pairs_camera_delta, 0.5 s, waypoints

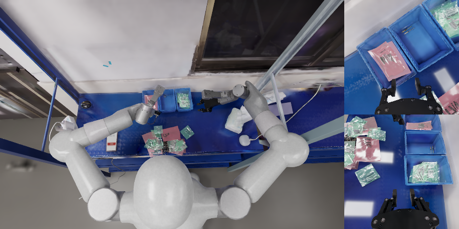R 160 -43 1146, -71 26 66, -10 -96 27, 28. L -107 -25 1165, 8 -9 99, 90 43 -3, 42. Camera 1163, 0 -36 -93

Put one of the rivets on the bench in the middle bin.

R: rotation rx=+0.0 ry=+0.1 rz=-0.1 grip=-1 | L: position x=+23 y=+74 z=-24 rotation rx=-3.2 ry=+4.1 rz=+33.7 grip=-16
